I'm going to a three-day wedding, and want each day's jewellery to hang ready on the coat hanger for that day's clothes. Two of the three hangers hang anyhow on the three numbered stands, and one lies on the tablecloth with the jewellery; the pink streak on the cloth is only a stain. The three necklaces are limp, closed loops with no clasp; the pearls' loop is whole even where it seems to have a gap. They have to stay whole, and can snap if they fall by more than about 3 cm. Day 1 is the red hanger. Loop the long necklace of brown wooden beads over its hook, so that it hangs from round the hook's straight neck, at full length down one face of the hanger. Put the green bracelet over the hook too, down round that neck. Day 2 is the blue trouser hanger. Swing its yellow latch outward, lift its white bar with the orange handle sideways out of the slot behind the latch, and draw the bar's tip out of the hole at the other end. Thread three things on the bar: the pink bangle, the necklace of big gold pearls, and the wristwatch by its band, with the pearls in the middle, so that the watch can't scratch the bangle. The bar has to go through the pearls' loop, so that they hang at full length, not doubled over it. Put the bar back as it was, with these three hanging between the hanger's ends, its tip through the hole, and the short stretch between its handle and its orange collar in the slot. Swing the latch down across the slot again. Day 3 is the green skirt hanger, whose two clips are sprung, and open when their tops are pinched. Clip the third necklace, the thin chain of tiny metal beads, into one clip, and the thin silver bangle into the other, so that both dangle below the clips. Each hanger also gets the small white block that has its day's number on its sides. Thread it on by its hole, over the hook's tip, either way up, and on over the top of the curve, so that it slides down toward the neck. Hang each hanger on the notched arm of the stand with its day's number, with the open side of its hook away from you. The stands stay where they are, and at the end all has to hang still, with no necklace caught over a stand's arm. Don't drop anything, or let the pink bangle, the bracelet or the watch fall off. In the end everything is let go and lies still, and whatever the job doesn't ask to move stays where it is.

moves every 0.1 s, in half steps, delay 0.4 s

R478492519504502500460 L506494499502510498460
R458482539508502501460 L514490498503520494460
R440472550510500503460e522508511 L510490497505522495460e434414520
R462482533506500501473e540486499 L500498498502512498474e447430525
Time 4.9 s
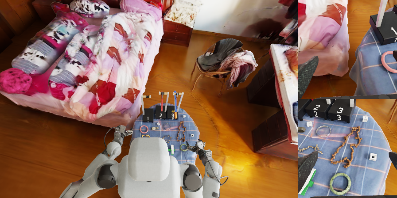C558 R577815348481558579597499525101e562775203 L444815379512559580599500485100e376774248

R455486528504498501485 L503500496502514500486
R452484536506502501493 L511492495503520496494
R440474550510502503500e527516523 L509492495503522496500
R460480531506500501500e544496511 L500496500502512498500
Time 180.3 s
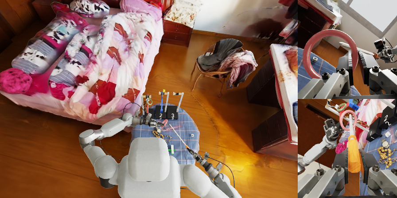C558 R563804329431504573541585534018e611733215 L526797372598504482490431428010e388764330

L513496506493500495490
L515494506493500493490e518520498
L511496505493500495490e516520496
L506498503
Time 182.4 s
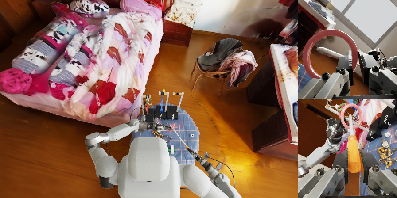C558 R563804329431504573541585534018e611733215 L542796359598494483485426435010e394774327

L524496463
L520498465
L520502467
L523500459
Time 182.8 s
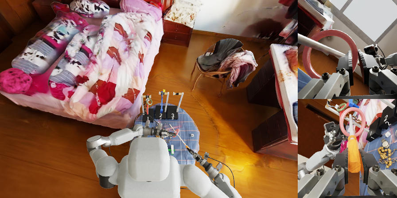C558 R563804329431504573541585534018e611733215 L550797347598494483484426435010e396779324

L515500472
L510508483
L506514487
L504518487
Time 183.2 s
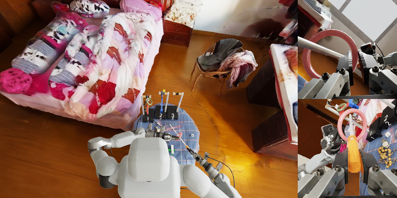C558 R563804329431504573541585534018e611733215 L553797341598494483484426435010e397781323

L503516490
L505514491
L505512489
L505512489
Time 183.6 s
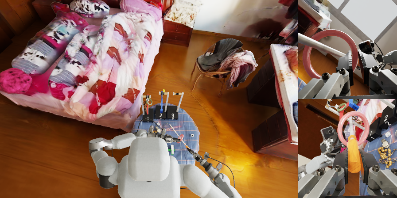C558 R563804329431504573541585534018e611733215 L555799338598494483484426435010e398782322

L501510494
L502506498
L500502500
hold
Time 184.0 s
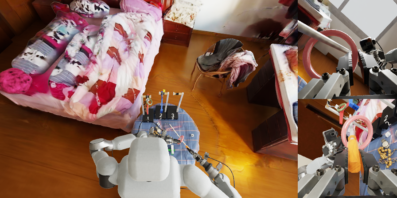C558 R563804329431504573541585534018e611733215 L556801337598494483484426435010e399783321

hold
L500500498500500500517
L500500498500500500517
L500500498500500500514
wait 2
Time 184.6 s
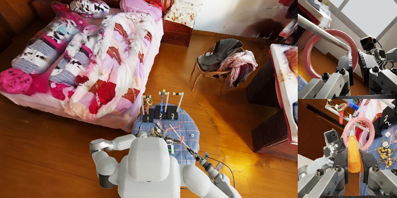C558 R563804329431504573541585534018e611733215 L556802337598494483484426435011e399784321

hold
hold
L470504506
L441508511502498500500
